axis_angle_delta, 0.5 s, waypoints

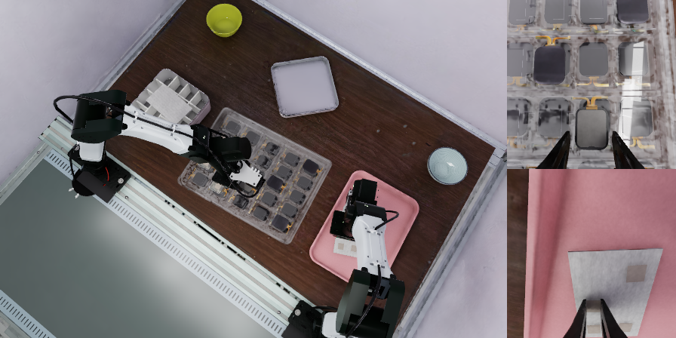R 260 -299 19, 0 0 -100, 38 -93 0, 15. L 207 19 23, 6 -50 -86, -99 -10 -1, 44. Camera -17 -179 1175, 23 16 -96, 58 -81 0

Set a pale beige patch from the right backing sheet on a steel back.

right position: 0.2 0.3 1.6; rotation: 0.33 -0.91 0.25 3.6; gripper: 1.1
left position: 0.6 0.3 4.3; rotation: -0.74 -0.65 -0.14 7.3; gripper: 4.0
